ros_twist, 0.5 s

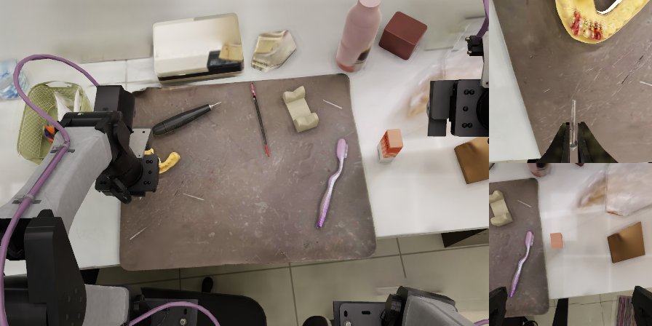R 276 -275 310, 46 -1 -89, -1 -100 1, 90. L 233 234 72, -3 0 -100, 0 -100 0, 5. Camera -3 -5 861, 34 5 -94, 2 -100 -5

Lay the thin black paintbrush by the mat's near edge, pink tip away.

right_twist: {linear: {x: 0.000, y: 0.000, z: 0.000}, angular: {x: 0.00, y: 0.00, z: 0.00}}
right_gripper: {position: 0.090}
left_twist: {linear: {x: -0.001, y: -0.001, z: 0.001}, angular: {x: 0.00, y: 0.00, z: -0.03}}
left_gripper: {position: 0.000}
